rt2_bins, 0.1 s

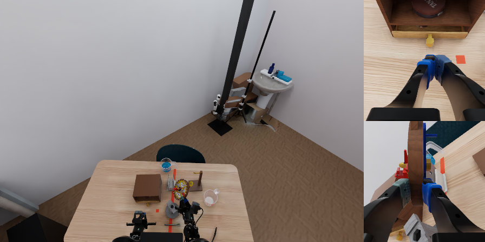R 300 -78 164, 96 24 -16, 7 -72 -69, 16. L 224 162 102, 82 3 -57, 4 -100 1, 1. Camera -54 -70 1204, 71 1 -71, 2 -100 1

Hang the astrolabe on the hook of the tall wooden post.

0 133 125 126 113 124 128 255 128 128 128 128 128 128 251
